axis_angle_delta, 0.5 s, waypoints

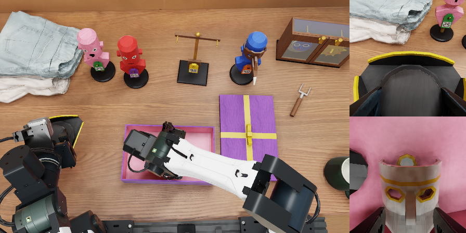R 182 49 60, 10 -2 -100, -31 -95 -2, 43. L 233 321 202, 80 16 -57, 20 -98 1, 52. Camera 34 33 899, 33 -1 -94, -2 -100 0

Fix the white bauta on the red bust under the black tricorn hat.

right position: 0.2 -0.1 -0.1; rotation: -0.43 -0.03 0.90 1.0; gripper: 4.3
left position: 0.0 0.0 0.0; gripper: 1.1
